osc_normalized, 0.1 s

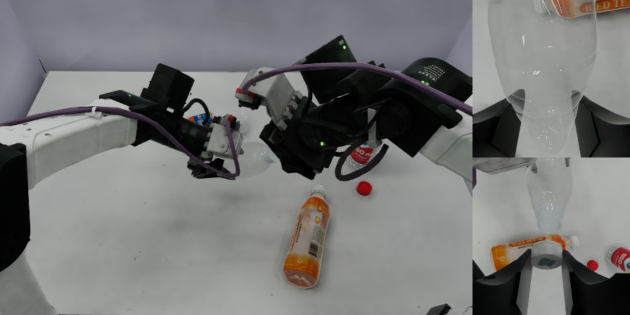R 248 -81 258, 43 47 -77, 87 -46 20, 29. L 326 9 144, -4 -86 -51, -90 26 -36, 51. Camera -115 4 709, 63 0 -78, 0 -100 0

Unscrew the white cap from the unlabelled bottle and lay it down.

[0.000, 0.001, 0.010, 0.004, -0.004, 0.000, 1.00, -0.004, -0.003, -0.001, 0.000, 0.000, 0.000, 0.76]
